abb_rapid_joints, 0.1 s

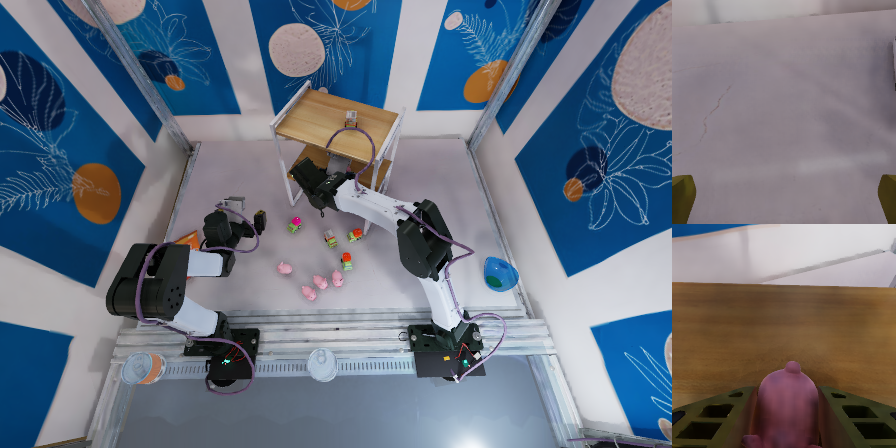R joints 46 123 105 -38 60 52, 452 -42 189, 82 -39 -43, -42 -91 2, 29. L joints -2 90 20 49 4 2, 384 283 87, 92 -10 -38, -12 -99 -2, 93. Camera -110 -12 850, 50 0 -87, -2 -100 -1
T_ROB_R: MoveAbsJ [46.1,123.0,104.8,-38.4,59.6,51.8], vmax, fine, tool0;
T_ROB_R: g_MoveTo 29.4;
T_ROB_L: MoveAbsJ [-2.1,90.0,20.2,48.6,3.8,2.2], vmax, fine, tool0;
T_ROB_L: g_MoveTo 93.0;

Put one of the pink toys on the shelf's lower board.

T_ROB_R: MoveAbsJ [46.2,123.0,105.5,-39.1,59.4,52.1], vmax, fine, tool0;
T_ROB_R: g_MoveTo 57.1;
